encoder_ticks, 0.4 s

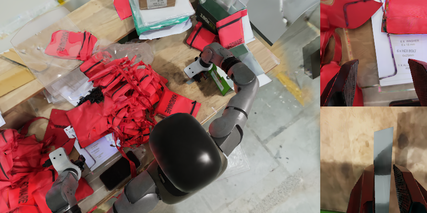R joints -61 -71 73 36 23 -16 69, 272 -259 46, -2 31 -95, 100 5 0, 17. L joints 30 78 47 -17 -90 70 5, 210 323 110, 50 0 -87, 1 -100 0, 50. Camera 24 53 876, 25 -13 -96, -52 -86 -2
1351,1241,2880,2457,2311,1868,2833,17,2386,2936,2584,1850,1019,2844,2110,50

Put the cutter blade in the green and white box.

1348,1241,2878,2459,2316,1867,2840,0,2386,2936,2584,1850,1019,2844,2110,50
